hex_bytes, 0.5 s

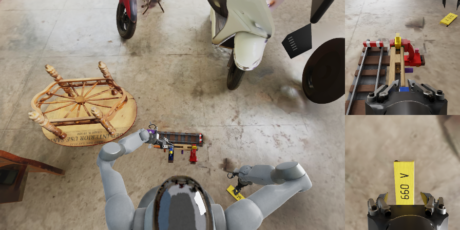R 477 1450 120, 6 96 -27, 72 15 67, 72. L -14 1382 446, 71 70 -4, -6 0 -100, 18. Camera 1541, -1 88 47, 100 1 0

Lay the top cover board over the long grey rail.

7718118748417D07B53F6800800800800800800D1D
